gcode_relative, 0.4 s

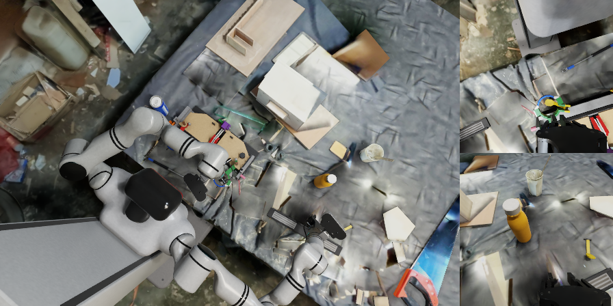R 347 -503 104, 43 -6 -90, -20 -98 -4, 35. L 245 -99 173, 2 -3 -100, 29 96 -2, 13. Camera 179 -200 1321, 14 11 -98, 63 -78 0

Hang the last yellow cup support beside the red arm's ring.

T1 G91 G1 X5.6 Y-52.3 Z-23.1 A-1.6 B-3.1 C-6.3 S35.4
T2 G91 G1 X0.0 Y0.0 Z0.0 A0.0 B0.0 C0.0 S13.1
